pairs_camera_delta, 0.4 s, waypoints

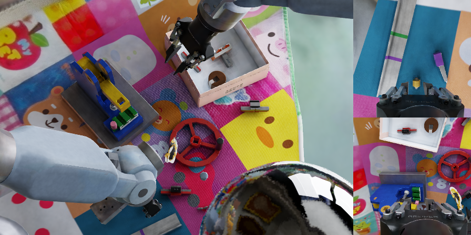R -9 -106 996, -42 41 81, 57 81 -11, 29. L -65 200 1104, 6 35 94, -63 -71 30, 31. Camera 1113, 0 -39 -92

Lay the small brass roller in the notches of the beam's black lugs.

R: position x=+0 y=+0 z=+0 grip=+1 | L: position x=+0 y=+0 z=+2 grip=-31
